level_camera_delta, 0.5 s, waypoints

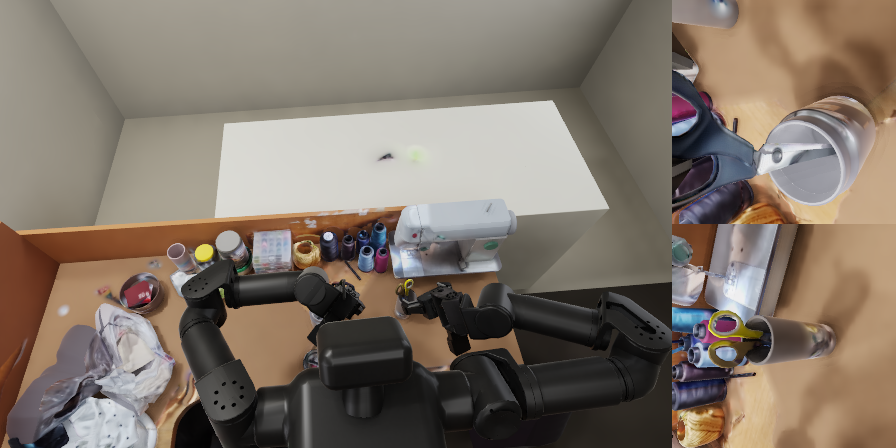R 213 1075 427, -24 80 55, -90 2 -43, 106. L 14 1120 434, 13 88 47, -78 -20 59, 62. Camera 1325, -2 85 53, 100 2 0

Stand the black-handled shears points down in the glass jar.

R500500500500500501501 L496513498498500500463
